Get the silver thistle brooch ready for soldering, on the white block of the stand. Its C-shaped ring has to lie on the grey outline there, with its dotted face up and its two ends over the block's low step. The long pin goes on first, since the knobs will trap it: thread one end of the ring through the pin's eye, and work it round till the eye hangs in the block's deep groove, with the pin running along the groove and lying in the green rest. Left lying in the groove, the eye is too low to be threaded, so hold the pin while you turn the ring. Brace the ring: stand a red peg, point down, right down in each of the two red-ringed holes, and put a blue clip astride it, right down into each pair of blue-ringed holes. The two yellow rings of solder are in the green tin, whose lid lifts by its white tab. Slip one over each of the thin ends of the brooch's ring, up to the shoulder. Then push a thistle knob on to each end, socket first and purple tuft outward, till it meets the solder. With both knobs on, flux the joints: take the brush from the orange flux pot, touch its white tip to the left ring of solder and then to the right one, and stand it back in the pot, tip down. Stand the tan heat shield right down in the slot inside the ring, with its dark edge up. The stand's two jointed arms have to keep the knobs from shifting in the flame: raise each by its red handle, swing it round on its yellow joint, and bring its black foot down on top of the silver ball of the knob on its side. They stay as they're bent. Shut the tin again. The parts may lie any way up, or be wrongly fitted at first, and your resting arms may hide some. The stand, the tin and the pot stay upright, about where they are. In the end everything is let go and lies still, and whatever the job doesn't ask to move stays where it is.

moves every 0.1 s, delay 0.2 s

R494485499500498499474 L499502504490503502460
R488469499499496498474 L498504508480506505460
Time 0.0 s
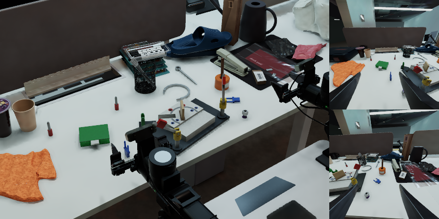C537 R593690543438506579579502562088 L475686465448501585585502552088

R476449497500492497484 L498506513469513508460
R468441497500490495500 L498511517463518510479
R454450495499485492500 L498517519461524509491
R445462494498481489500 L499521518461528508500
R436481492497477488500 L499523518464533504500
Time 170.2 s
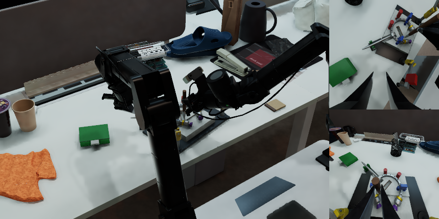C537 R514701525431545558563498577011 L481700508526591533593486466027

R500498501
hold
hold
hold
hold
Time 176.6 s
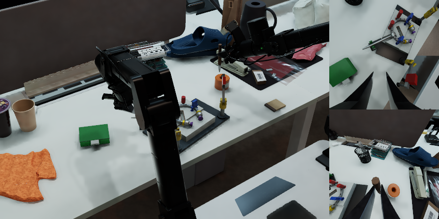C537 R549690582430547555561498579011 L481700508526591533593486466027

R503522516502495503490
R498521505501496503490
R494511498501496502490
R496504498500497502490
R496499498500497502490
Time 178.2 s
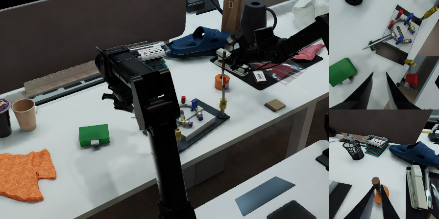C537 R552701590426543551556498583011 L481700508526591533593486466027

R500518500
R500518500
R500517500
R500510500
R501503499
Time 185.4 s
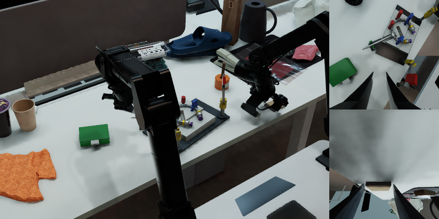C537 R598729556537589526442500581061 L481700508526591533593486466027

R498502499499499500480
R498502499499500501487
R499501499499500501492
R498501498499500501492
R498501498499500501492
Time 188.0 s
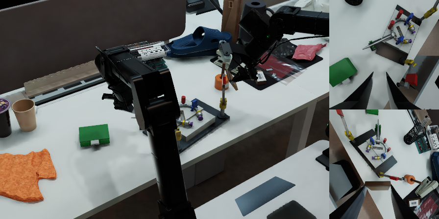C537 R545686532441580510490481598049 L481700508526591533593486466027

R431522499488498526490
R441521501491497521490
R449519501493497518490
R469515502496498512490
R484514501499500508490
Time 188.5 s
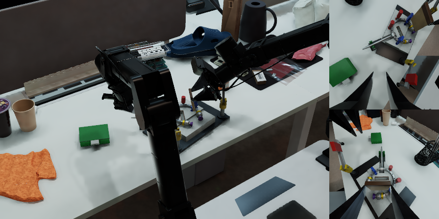C537 R517703530419559493490498599049 L481700508526591533593486466027

R493502501501501505490
R495494502501501504490
R496490502501501503490
R497491501
R497492501
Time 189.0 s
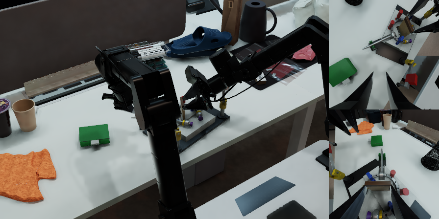C537 R514709530416554491489500599049 L481700508526591533593486466027

R497492502
R497492502
R498493502
R499494501
R499497501
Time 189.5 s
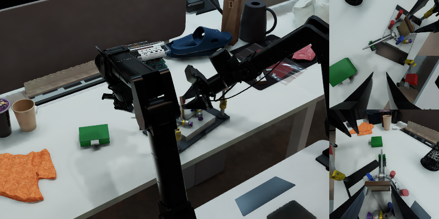C537 R513707530416553491489500599049 L481700508526591533593486466027

hold
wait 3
R500502500
R501504500
R501505500
R502508500
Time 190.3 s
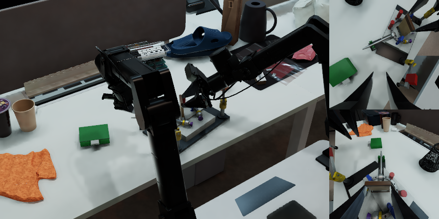C537 R513706531415552492490498599049 L481700508526591533593486466027

R502509500
R502510500
R502510500
R502510500
R502512500
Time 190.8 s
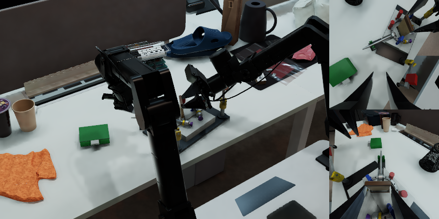C537 R513708531415552492490498599049 L481700508526591533593486466027

R502514500
R502512500
R502509500
R502509500
R502509501
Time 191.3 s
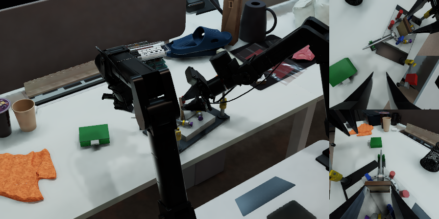C537 R513709531414551492489498599049 L481700508526591533593486466027

R502509501
R502509501
R502509500
R503509499
R503508500500501497490
R503508500500501497490
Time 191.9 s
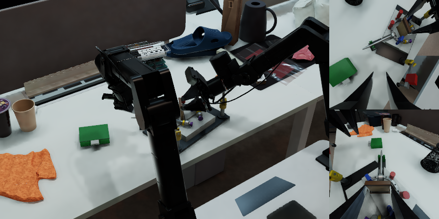C537 R512709531414550491489498599049 L481700508526591533593486466027

R503508500500501497490
R503508500500501497490
R503508500500501497490
R503507500500501497490
R503507500500501497490
R503507500500501497490
R503507500500501497490
R502503499
R501496500
R501497500
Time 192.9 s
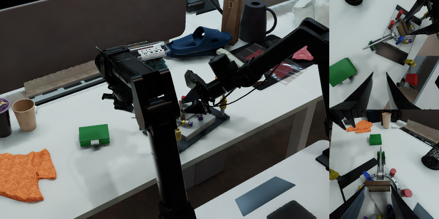C537 R513713531416553493490498599049 L481700508526591533593486466027

R501497500
R501497499
R500497499
R500498499
R499498499
R499498499
R499498499
R499498499
R499498499
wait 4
R500499500500499500514
R500499500500499500510
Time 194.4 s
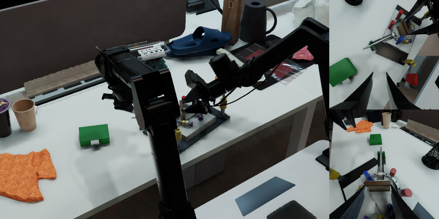C537 R513712530416553492490498599049 L481700508526591533593486466027

R499499501501500501507
R498499502
R498498502
R498499502
R504488501500501500500 L503495498495491497500
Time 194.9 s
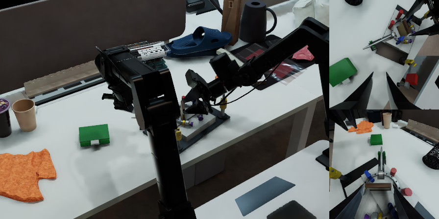C537 R514712530416553491489499599059 L481700508526591533593486466027

R509475502499502499500 L506490496490482495500
R514458504495510494500 L510486492483469494500
R517450506490518488500 L512486489478460493500
R522455507486529482500 L514487488478455494500
R527466507483537478500 L513490487478453495500
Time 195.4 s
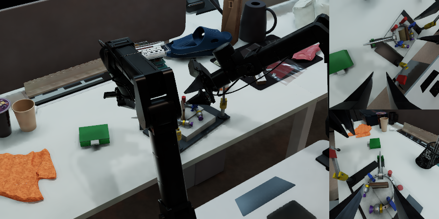C537 R517697532417556498500503600059 L485693507522594527597477499027

R532479509485543477500 L513493487479452498500
R535484510488546479500 L512495487480451500500
R536489511494548483500 L512497487483450503500
R536492513499550485500 L511499487485450505500
R537499514506550489500 L511503488488449507500
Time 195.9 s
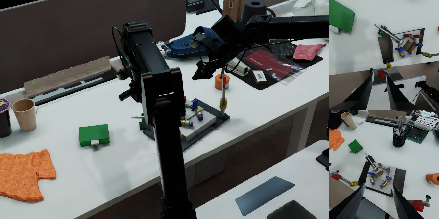C537 R527681536446578530560511579059 L491688504511599511571484569027

R539502515512549492500 L510505489490449508500
R539509515519546499500 L510509489492449510500
R538515516526544503500 L509511488494449512500
R531527515526533505500 L508514489496455513500
R523535513524524506500 L506514490499460513500
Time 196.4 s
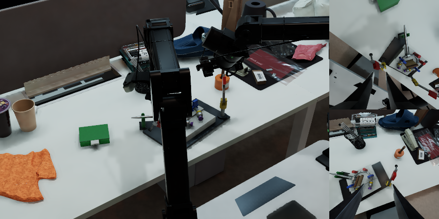C537 R542684541489571570598495521059 L497690500495600500505500600027

R512527515515513506500 L500516493500475509500
R504514518508506504500 L495516497501488505500
R501504519505503502500 L492515499500495503500
R503503516504502499500 L492514499500498503500
R503502510503501498500 L494509498
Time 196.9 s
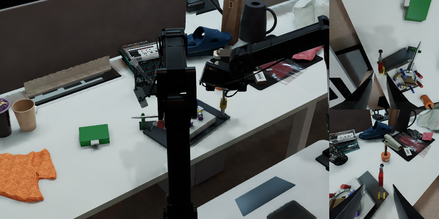C537 R548696548500556583600501499059 L499698498486599495471500596027

R503501506502500497500 L495503498
R503500503502500497500 L495499498
R504500502502501497500 L496500498
R504500502502501498500 L496500498
R504500502502501498500 L496500497
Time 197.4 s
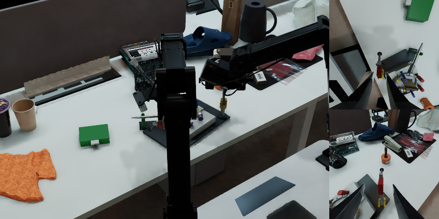C537 R547696550500555583600501500059 L499700498486599496470499595027

R504500502 L497500498
R502499501 L498500498
hold
hold
hold
